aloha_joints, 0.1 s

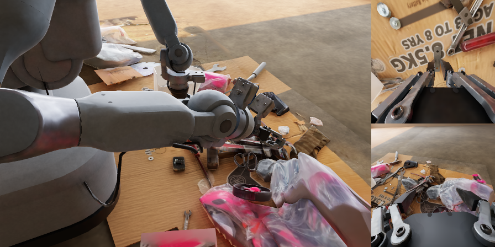R joints -95 54 39 107 28 -20 -14, 417 -326 220, 78 24 -59, 28 -96 -2, 101. L joints 4 -73 92 -76 -126 24 -41, 330 48 7, 0 0 -100, -41 -91 0, 15. Camera -64 -801 718, 36 72 -59, 90 -44 1
[0.062, -1.269, 1.606, -1.333, -2.206, 0.417, -0.720, 0.15, -1.658, 0.946, 0.677, 1.862, 0.490, -0.343, -0.251, 1.00]

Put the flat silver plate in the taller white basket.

[0.059, -1.265, 1.605, -1.343, -2.208, 0.416, -0.724, 0.00, -1.658, 0.946, 0.677, 1.862, 0.490, -0.343, -0.251, 1.00]
